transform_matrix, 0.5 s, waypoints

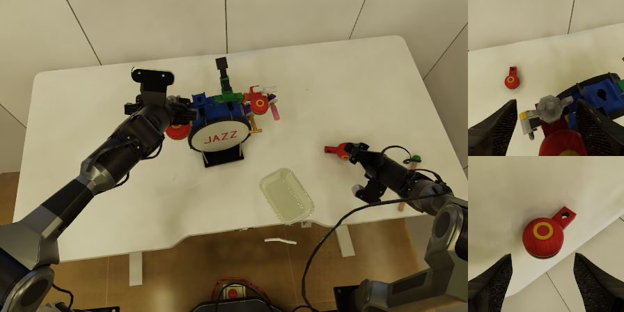R 358 -362 62, 74 18 -65, 26 81 52, 66. L 432 98 237, 74 -11 -67, -17 -99 -2, 61. Camera -7 -15 868, 43 -3 -90, -7 -100 -1
right matrix: -0.625 0.259 0.736 0.358 0.552 0.813 0.183 -0.362 -0.551 0.521 -0.652 0.062; gripper: 0.066
left matrix: 0.656 -0.166 0.736 0.432 -0.129 -0.986 -0.107 0.098 0.744 -0.024 -0.668 0.237; gripper: 0.061

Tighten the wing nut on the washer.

left matrix: 0.614 0.254 0.747 0.434 0.175 -0.967 0.185 0.094 0.770 0.018 -0.638 0.244; gripper: 0.062
